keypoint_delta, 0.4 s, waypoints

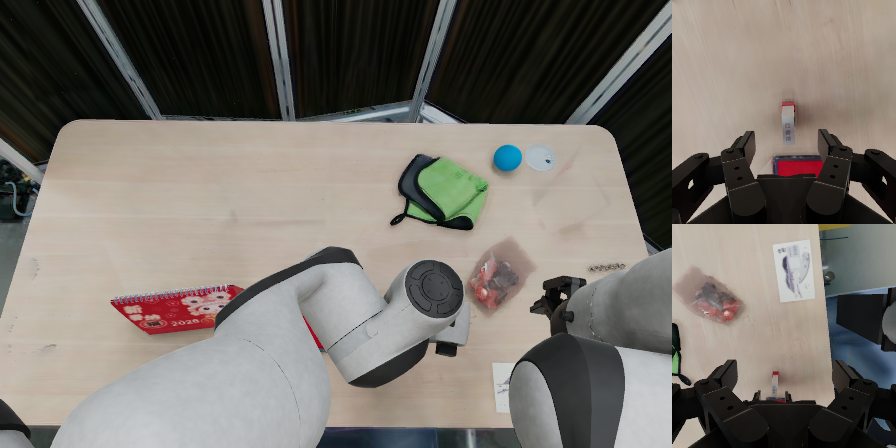R 276 575 66, 1 100 0, -17 0 -99, 85. L 114 791 119, -1 100 1, -21 1 -98, 57. Camera 891, 1 92 38, 100 -1 0

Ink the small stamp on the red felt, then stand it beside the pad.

L499471499494498469505500524
